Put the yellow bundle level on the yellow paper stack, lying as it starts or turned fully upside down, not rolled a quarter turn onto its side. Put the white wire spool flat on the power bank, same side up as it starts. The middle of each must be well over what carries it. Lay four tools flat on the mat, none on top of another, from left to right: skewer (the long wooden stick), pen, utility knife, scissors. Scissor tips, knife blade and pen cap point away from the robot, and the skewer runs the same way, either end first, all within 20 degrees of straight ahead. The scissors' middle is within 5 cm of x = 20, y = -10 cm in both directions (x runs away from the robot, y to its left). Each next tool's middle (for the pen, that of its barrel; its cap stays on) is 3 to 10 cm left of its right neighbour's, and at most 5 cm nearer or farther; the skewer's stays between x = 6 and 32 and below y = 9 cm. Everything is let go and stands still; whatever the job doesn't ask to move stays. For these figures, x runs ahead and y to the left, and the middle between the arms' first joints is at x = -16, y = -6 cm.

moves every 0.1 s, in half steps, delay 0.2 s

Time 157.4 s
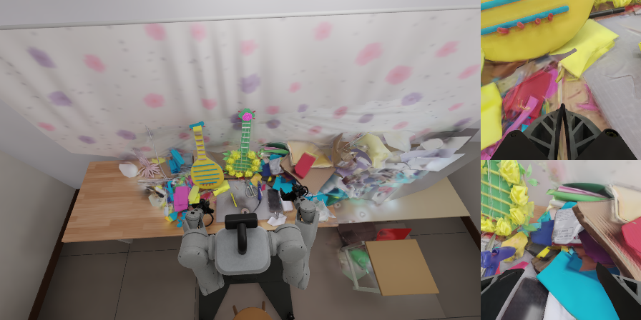C561 R569806369476557579595497532083e566795245 L442842356518571568596501473003e462795238

L531500489504488498498e525478471
L529500489504486498498e518476468
L532502485502488498498
L530502487502490498498
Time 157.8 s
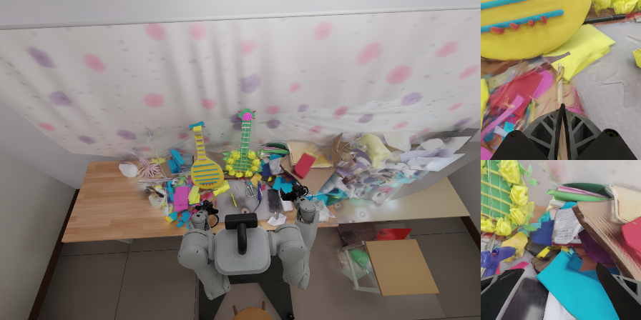C561 R569806369476557579595497532083e566795245 L447842354512569571598502483003e469791234

L527502489502490498498e509480475
L525502491502490498498e497484474
Re500500500 L517504492e484492480
L513502493500496500498
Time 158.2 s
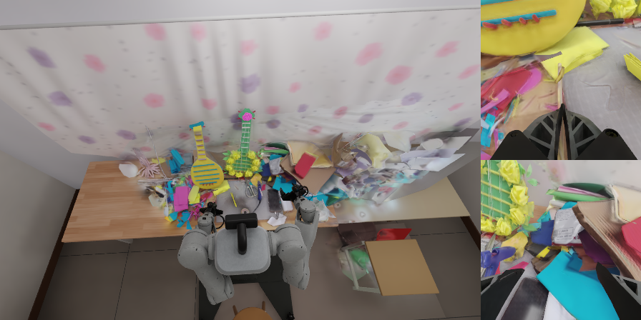C561 R569806369476557579595497532083e566795245 L453842353506567574600501490003e473787230

L513502493500494500498
L519502492502492498498e494490483
L515502494502492498498e482492482
L517506492
